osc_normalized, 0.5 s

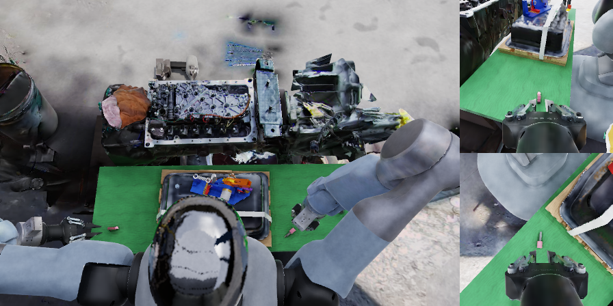R 215 -266 541, -7 7 -99, 67 74 1, 24. L 159 398 533, 23 -68 -70, -94 -33 1, 20. Camera -28 -38 1726, 38 1 -92, 6 -100 1

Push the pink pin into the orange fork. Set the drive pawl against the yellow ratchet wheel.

[-0.012, 0.003, -0.087, 0.000, 0.007, -0.016, 0.51, 0.004, -0.017, -0.048, 0.010, -0.012, -0.003, 0.61]
